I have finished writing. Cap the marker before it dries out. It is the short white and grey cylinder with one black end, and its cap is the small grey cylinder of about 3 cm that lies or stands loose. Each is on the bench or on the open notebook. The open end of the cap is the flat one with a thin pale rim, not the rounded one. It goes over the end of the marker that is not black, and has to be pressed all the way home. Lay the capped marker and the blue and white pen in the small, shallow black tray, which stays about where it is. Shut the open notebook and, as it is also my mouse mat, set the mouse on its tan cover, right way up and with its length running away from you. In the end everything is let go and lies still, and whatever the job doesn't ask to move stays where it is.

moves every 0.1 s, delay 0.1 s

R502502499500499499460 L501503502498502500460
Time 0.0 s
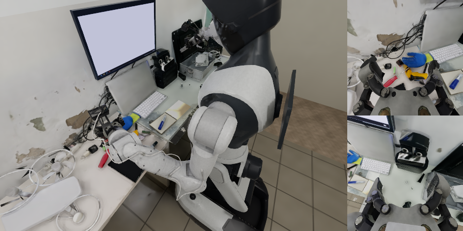C547 R515601508424558529533496594121e629605482 L418628365439527574577500564121e521655308

R503504498500498498460 L502505504496504500460
R505507497500497497460 L506510506492506500460
R506509497500496496461 L509512507490508500462
R508515496500495495473e507499497 L514515507487511499474
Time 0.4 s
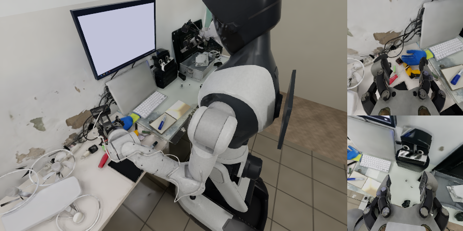C547 R516603506425561526529495596071e629606482 L420631367443533576581505558070e519655305

R510520495500494493487e508499496 L518519506485512499488
R510525496500493491500 L520519504485512500500
R509527496500492491500 L522519503485513499500e488482457
R507528498500492491500 L522518502484513499500e485477451
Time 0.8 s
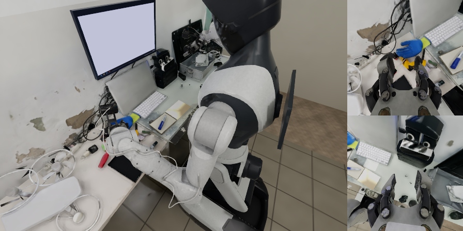C547 R520612504430569519518492598051e631606481 L427638369456548576590515542051e515652297

R506528499500492491500e507487500 L523521500483513500500
R505529499499492491500e507480501 L524519500484513500500
R505530500500492491500 L523518500484512499500e481472467
R504531501500492490500 L523517500484512499500e478466464
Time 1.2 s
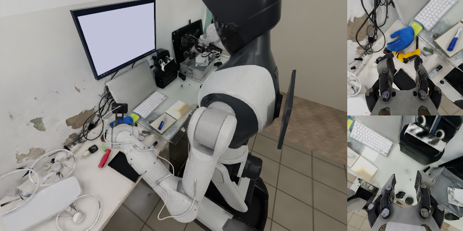C547 R522623503437577510505490599051e633601481 L436645369470565570595522521051e508643283

R503531501500492490500 L524519498484513499500
R504530503501492490500 L524518498484513499500
R504531503500492489500 L523516498485513500500e474465481
R504532504500492489500 L523515499485513500500e472459481
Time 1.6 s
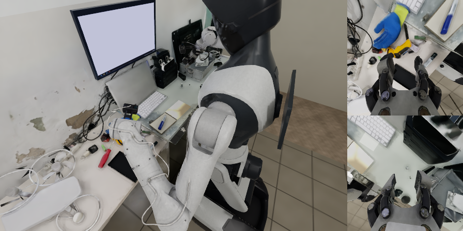C547 R522634503445584503491491599051e632585482 L445652368482580558597523499051e499632274

R503533504501492489500e474466505 L523517496483513500500
R500531503500492490500 L523516497484513500500
R498530503500491490500 L522515498485513500500e474475503
R498528504501492491500 L520513498486512500500e475476504
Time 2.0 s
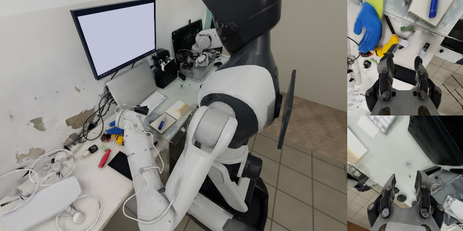C547 R522646504458591497478493597051e622569484 L455659367492591541595519476051e489621271

R498526504501493491500 L517512496487511500500
R496524504500493492500 L518512497488511499500
R494524505500493492500 L519513497488511499500e479485512
R497516503500496495500 L511508499492507500500e482480506
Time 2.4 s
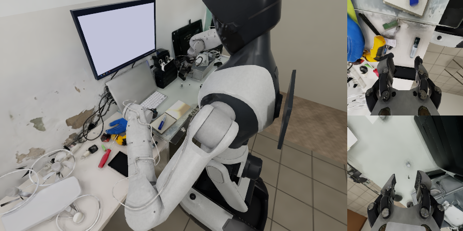C547 R521656506469595493466496594051e609565486 L463665365498597523590512458051e481615274

R497512502500497496500 L507507497493506501500
R497511503500496496500 L509508497492507500500
R496511502501496496500 L510509497492507499500e485485510
R497509502501497497500 L505507497494505500500
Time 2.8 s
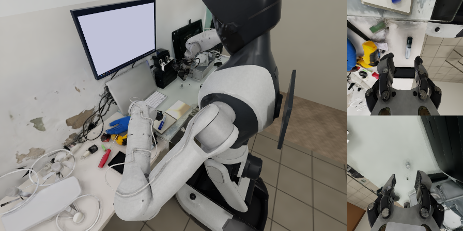C547 R520662507476597492461498592051e601564487 L468669364500599512585507448051e475610278

R497506501 L504506498495504501500
R498505501500498499500 L504505499495503500500
R498504501500498498500 L503505499496503500500
R498503501 L501503499497502501500
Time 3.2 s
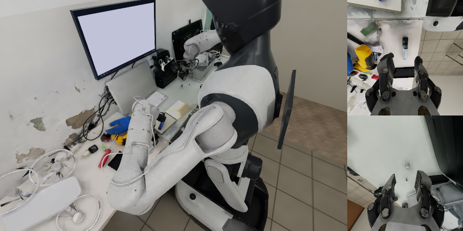C547 R520664508479597492458499591051e597565487 L470671363500600505582503443051e471606281

R498503500 L501503499497503500500e493491506
R498504500500499499500 L501504499497503500500
R497503501500498499500 L501504499497503500500
R498501500 L501503500
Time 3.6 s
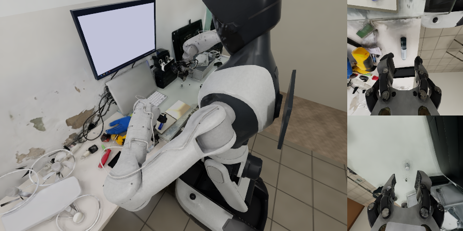C547 R519666508481598491457500590051e595565487 L470673363500600501580500440051e469604284

Le497495502
Le498495501
hold
hold
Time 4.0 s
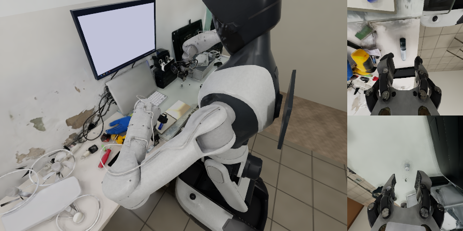C547 R519666508481598491457500590051e594565487 L471673363500600500579500439051e468603285

hold
R500505501 L498504498
R501511502 L497509498
R502517503 L497514497
R502519503 L498516497499499500500e497494501
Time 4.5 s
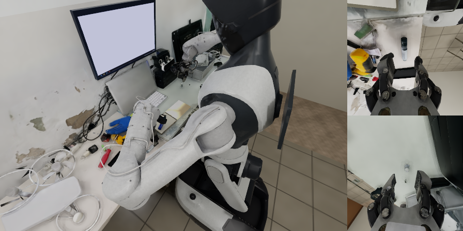C547 R519669508481598491456500590051e593566488 L469675363500600500580501440051e468603284

R502519502 L499516498e496492503
R502517502 L496513497
R501514501 L497510498
R500512501 L500509499
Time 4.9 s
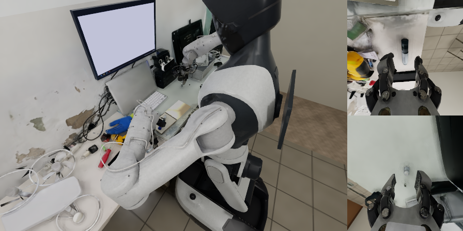C547 R520676509481598491456500590051e591569489 L468681362499600500580500441051e468601285

R500509501 L501509499
R500508501 L501508499e497494502
R500507501 L501507500e496493503
R500505501 L499503500
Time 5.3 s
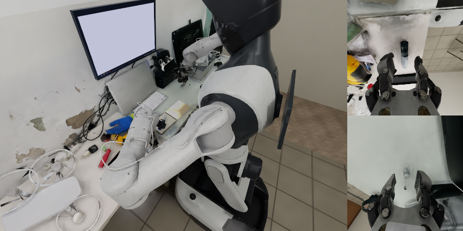C547 R520680509481598491456500590051e590571489 L468684361500600500580500440051e467601286

R499505501 L500503500
R498505501 L500505501
R499505501 L501505500
R500503501 L502503500
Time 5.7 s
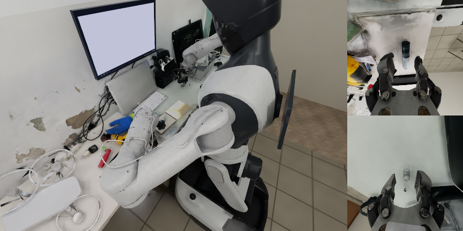C547 R520682509481598491456500590051e589572489 L468685362499600500580500440051e467601286

L501502500e498495501
Le498495501
hold
hold
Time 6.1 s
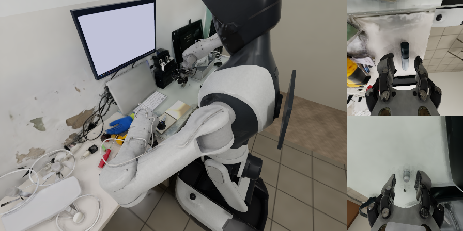C547 R520682509481598491456500590051e589572489 L468686361500600499580500440051e466600287

hold
hold
R500500500500500500460 L501500500500500500460
R500500500500500500460 L500500500500500500460
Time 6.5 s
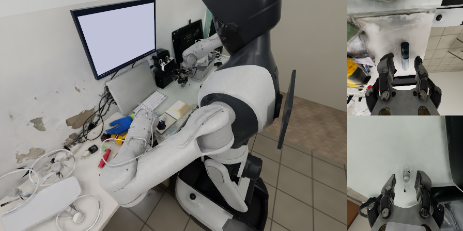C547 R520682509481598491456500590045e589572489 L468686361500600499580500440044e466600287

R500500500500500500462 L500500500500500500463
R500500500500500500480 L500500500500500500482
R500500500500500500481 L500500500500500500483
R500500500500500500481 L500500500500500500483
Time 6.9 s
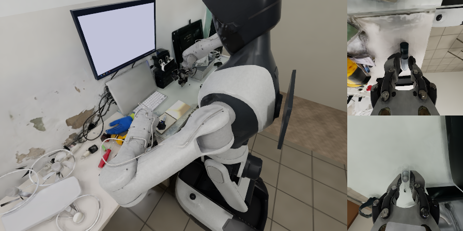C547 R520682509481598491456500590020e589572489 L468686361500600499580500440018e466600287

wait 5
R500496500 L500494500500499499490
R499493500 L500488500501498498490
R498486497501498501490 L498483501501494497490
R498483493501497502490 L498480501501490494490
R496479489502495504490 L496481502502486493490
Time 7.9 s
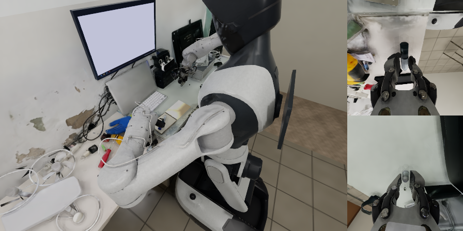C547 R519678508480598491455498589020e590571489 L469682361506600500584495445018e466598286

R496477487502494505490 L494484502502484492490
R493478481502493506490 L495486502501484491490e500488497
R491480478503493507490 L494487502501484492490e500488497
R489483473503492508490 L493488503501484492490
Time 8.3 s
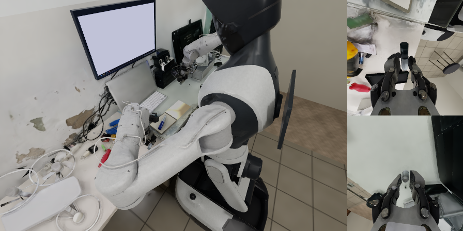C547 R516670502473596493447491584020e597567488 L469675363519598505592484465018e467594284

R488483470503491508490 L493488504501483490490
R487485468503490508490 L492488506502483490490
R486486468503490508490 L490488506502483491490
R487487468503491508490 L491489507501483491490
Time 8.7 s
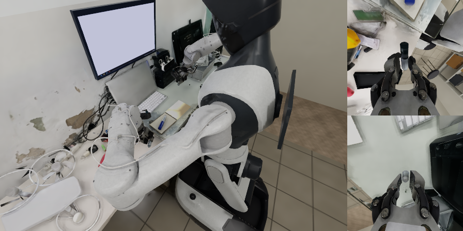C547 R511664491464593494438481576020e601566487 L468671364532594512594470487018e467592283

R487487468503491508490 L491490508501483491490
R488488468503491508490 L491491508502484490490
R487489468504491508490 L491491509502483490490
R487490467503491507490 L491493508501483490490
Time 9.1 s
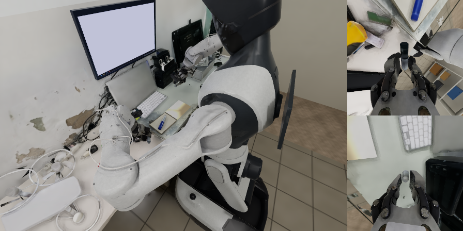C547 R505660478454589494432469566020e603565487 L465666368541588523589456509018e467592283

R487491466503490507490 L491493508501483490490
R488492467504490507490 L491494509501483490490e500496500
R489492466503491507490 L491494509501483490490e500497499
R488492466503491507490 L491495508501483490490
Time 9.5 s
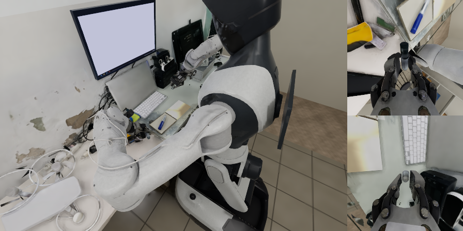C547 R499656466445583492428458555020e600564487 L462663373547581536577442529018e467592282

R488493467503490507490 L491495509501483490490
R488493467503490507490 L491496508501484490490
R488494467504491507490 L491495509502484490490
R488494466504490507490 L491496509501483490490
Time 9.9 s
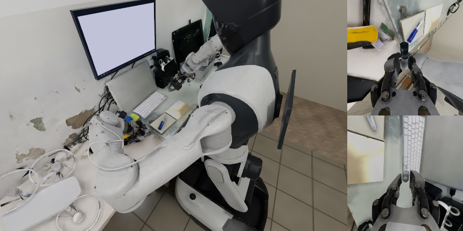C547 R493652453437577489427447543020e595562486 L459661377549572549558431544018e468592282

R489495466503490507490 L492496509501483490490
R488494466503491507490 L492496509501484489490
R488495466503491507490 L492496509501484489490
R488495467504490507490 L492497510501483490490
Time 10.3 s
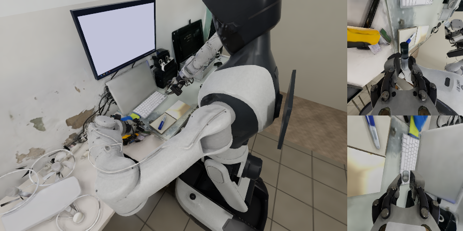C547 R487649440431570484429437530020e587561485 L456658381546564561534423554018e469593280

R488495467504490507490 L493497509501483490490
R487495466503491507490 L494497509501484490490
R488496467503491507490 L494497510502484490490
R488496469504491506490 L494497510502484490490
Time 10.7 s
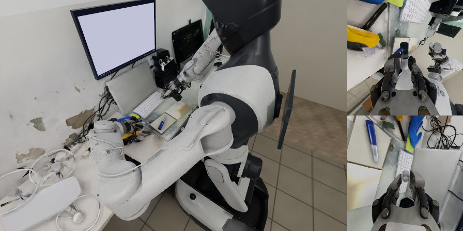C547 R481646426426563478433428517020e577560482 L453657386538556573508419558018e470594278

R487496470504491506490 L495497509501485490490
R485495469504491507490 L496497510501485489490
R486497470504491507490 L496497511501485489490
R492498482502495504490 L498499506501491494490
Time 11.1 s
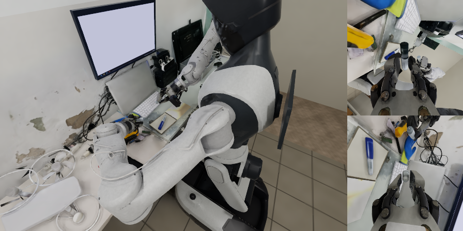C547 R475644414423557472439421504020e567560478 L450655391528549582482419555018e471594277

R492499485502496503490 L499499505501492495490
R489499483502496505490 L498498507501490494490
R492499486502496504490 L500499505500493496490
R494501490502497502490 L501499504501494496490
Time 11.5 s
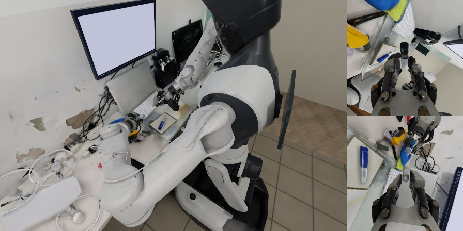C547 R472643407421553468445417498020e561560475 L449655394520547586468420551018e472595276

R493500490501497502490 L501498505501493495490e504505496
R494500489501497502490 L502499505501493495490
R496500494 L501499503501496497490
R496499495501498502490 L501500502500497497490
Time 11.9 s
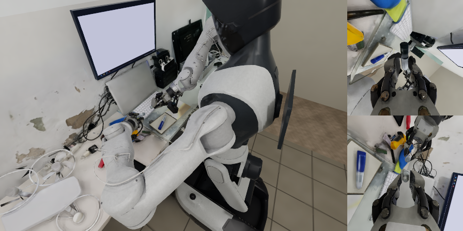C547 R469643403421551466447415494020e557561473 L450654396515545588458422547018e473596275

R496500496 L500498503500495497490
R497501495501498501490 L502499504501495497490
R498500497 L502499502501497498490
R497500497500499501490 L502499502500497498490
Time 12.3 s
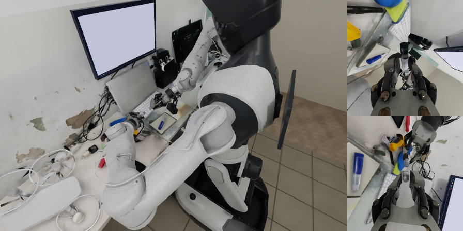C547 R468643401421550464449414492020e556561471 L450654397512544589453424544018e473596274

R496501496500499502490 L501499502500496497490
R497501495 L502499502501496498490
R499501498
hold
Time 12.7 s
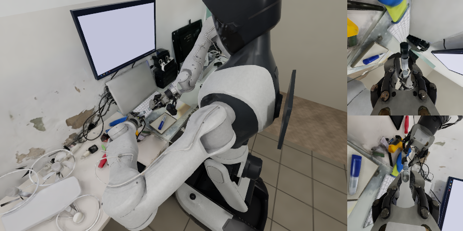C547 R467643399421549463451413491020e554562471 L450654398508543590448425541018e474596274

hold
hold
R498501501 L501498499
R497501500 L502496499
R495503499 L504495500
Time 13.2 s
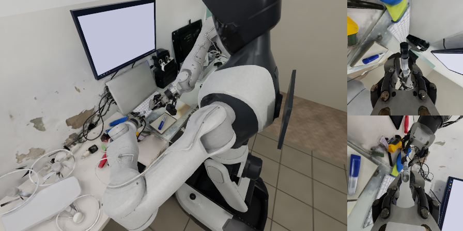C547 R466643400421549463451413491020e554562470 L451653398508543590448425541018e474596274

R493505498 L507495501
R492505499 L510495502
R492505500 L508495502
R492505500 L508495502
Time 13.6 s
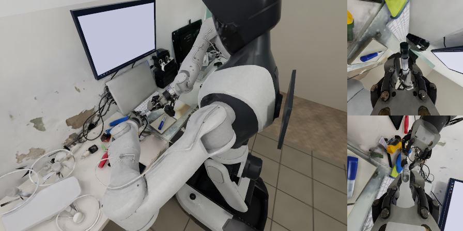C547 R464645398421549463451413491020e552563469 L453652398507543590448425540018e475595273

R492505500 L510495502
R493504501 L513493504
R494504502 L514492505501503498490
R495503503 L515492507502504498490
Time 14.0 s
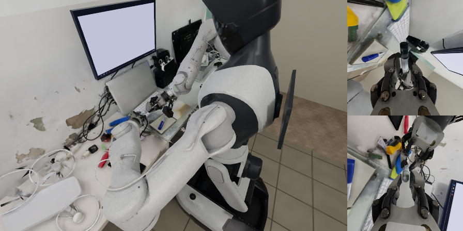C547 R461646397421548462451413491020e550565468 L452652397504545589448425541018e475594272

R496502504 L516491508503504499490
R498501504 L515491508503504499490
R500500504 L515492508503505498490
R502499505 L513493507503505498490
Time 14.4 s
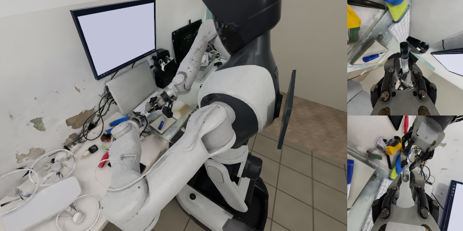C547 R461646397421548462451413491020e550565468 L452652397504546589447425541018e476594272

R503498505 L510495507503504498490
R504498505 L506496506502503499490
R503499504 L505497504502503499490
R501499502 L503498503
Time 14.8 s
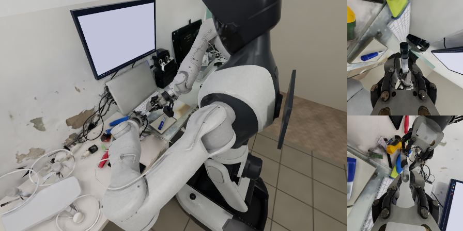C547 R463646398421549463451413491020e551564469 L453652398507544590447425541018e475595272

L502499502
L502499502
L502499501
L502499501
L502499501
L502499501
L502499501
L502499501
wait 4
R500500501501499500519
R500500501501499500519
